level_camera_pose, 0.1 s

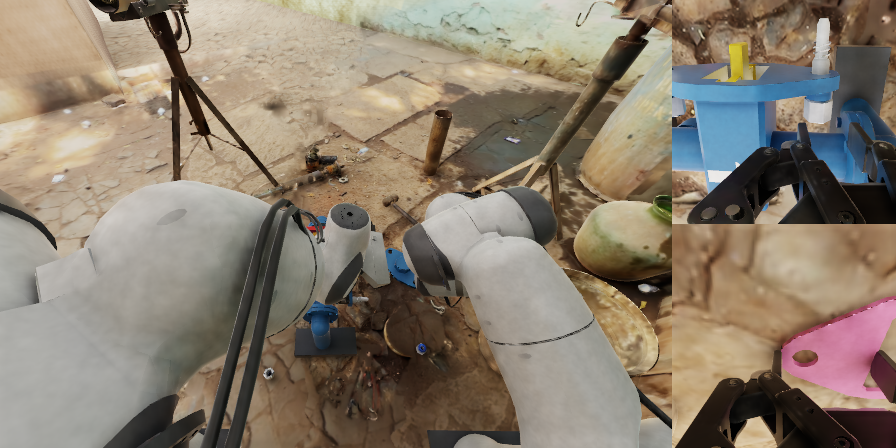R 480 910 456, 40 92 5, -13 0 99, 70. L 10 674 324, -4 100 7, 3 7 -100, 36. Camera 919, 0 76 64, 100 1 0
R620728364540592505487500599070 L503669331496600507503507400036

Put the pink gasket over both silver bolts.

R620719364539592504488501599030
